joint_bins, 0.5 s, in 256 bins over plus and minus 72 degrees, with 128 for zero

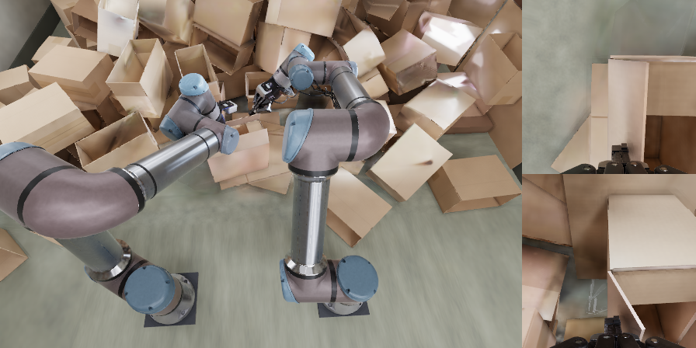R joints 87 -55 75 -93 -51 -113, 667 -15 281, -18 65 -74, -97 -26 1, 0. L joints 60 -82 110 -126 -98 45, 518 89 281, 6 -20 -98, 97 26 0, 0. Camera -133 -23 1119, 52 -1 -86, -5 -100 -1

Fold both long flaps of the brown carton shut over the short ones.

127 125 135 124 128 127 1 130 132 126 127 128 130 0
